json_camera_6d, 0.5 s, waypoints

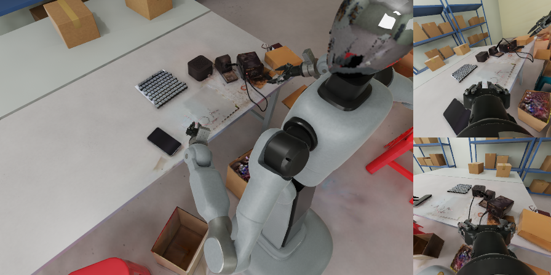R 325 -313 1414, -68 0 73, 52 -70 49, 102. L -48 -67 1273, -7 -48 88, 94 26 21, 19. Camera 1105, 0 -57 -82
{"right": {"position": [0.325, -0.313, 1.414], "rotation": [-0.510, -0.717, -0.476, 0.522, -0.697, 0.491], "gripper": 0.102}, "left": {"position": [-0.048, -0.067, 1.273], "rotation": [0.328, -0.839, -0.434, 0.942, 0.259, 0.212], "gripper": 0.019}}

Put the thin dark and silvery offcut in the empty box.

{"right": {"position": [0.325, -0.313, 1.414], "rotation": [-0.510, -0.717, -0.476, 0.522, -0.697, 0.491], "gripper": 0.102}, "left": {"position": [-0.016, -0.097, 1.338], "rotation": [0.716, -0.629, -0.302, 0.654, 0.756, -0.023], "gripper": 0.017}}
